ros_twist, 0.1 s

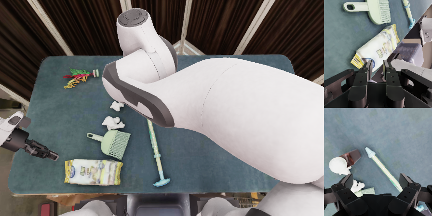R 475 40 224, 1 1 -100, -46 -89 -1, 85. L 238 395 132, -32 -64 -70, -39 -59 71, 21. Camera 133 -21 850, 38 -1 -93, -2 -100 0

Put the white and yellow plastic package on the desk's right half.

right_twist: {linear: {x: 0.053, y: 0.103, z: -0.036}, angular: {x: 0.00, y: 0.01, z: 0.41}}
right_gripper: {position: 0.085}
left_twist: {linear: {x: -0.034, y: 0.054, z: -0.066}, angular: {x: -0.16, y: 0.25, z: 0.34}}
left_gripper: {position: 0.021}
